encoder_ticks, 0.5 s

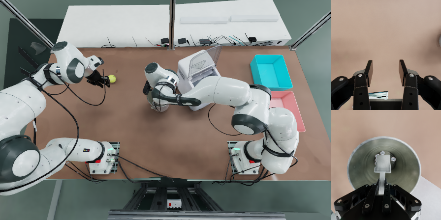R joints 56 40 5 -76 -6 108 -11, 366 66 162, -3 -13 -99, 96 -29 1, 19. L joints -4 -21 -1 -144 -9 122 0, 413 457 273, 0 -12 -99, -1 -99 12, 45. Camera -31 43 1066, 32 1 -95, 0 -100 -1
2683,2505,2103,1181,1977,3278,1925,19,2004,1804,2040,410,1947,3440,2050,45

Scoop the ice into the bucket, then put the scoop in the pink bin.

2689,2561,2099,1257,1970,3212,1923,0,2004,1804,2040,410,1947,3440,2050,44
